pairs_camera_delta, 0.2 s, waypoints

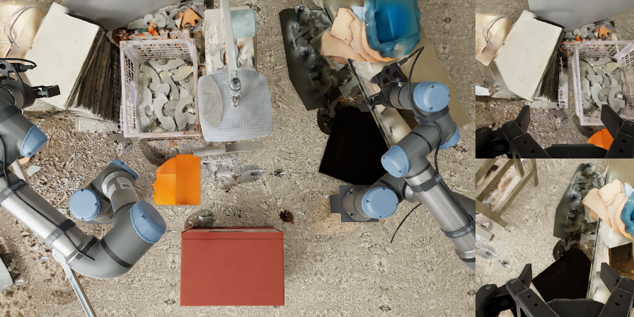R 455 -219 1129, -14 -21 97, 82 -57 0, 88. L -627 -226 1061, -3 -35 94, 100 -4 1, 88. Camera 1736, 2 -14 -99

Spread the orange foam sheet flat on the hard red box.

R: position x=-90 y=+44 z=+30 rotation rx=-2.7 ry=+1.8 rz=-25.1
